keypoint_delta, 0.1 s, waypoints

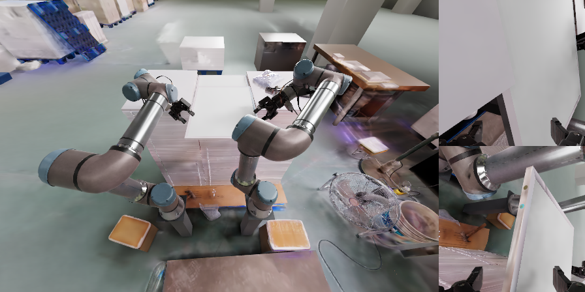R 219 533 683, -75 61 -24, -59 -79 -18, 88. L -159 540 666, 70 67 -24, 63 -74 -22, 88. Camera 567, 1 75 66, 100 -1 0

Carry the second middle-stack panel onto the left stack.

R495506498479470497524535511 L503506500474531509525471491
